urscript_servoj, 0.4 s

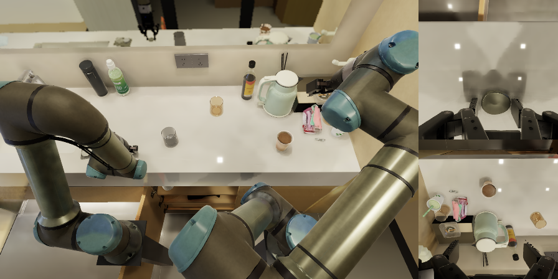R joints 45 -126 111 -96 -71 -40, 377 -377 509, 46 0 -89, 2 100 1, 87. L joints 81 -59 145 -192 -88 -8, 431 388 12, 28 0 -96, 0 100 0, 49. Camera -114 -45 1078, 50 3 -87, 1 -100 -2
servoj([0.7833, -2.1974, 1.9323, -1.6724, -1.2401, -0.6953]) # right
rq_move(1) # right
servoj([1.4176, -1.0346, 2.5291, -3.3487, -1.5349, -0.1347]) # left
rq_move(113) # left

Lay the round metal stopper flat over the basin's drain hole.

servoj([1.4176, -1.0379, 2.5297, -3.3463, -1.5349, -0.1347]) # left
rq_move(229) # left
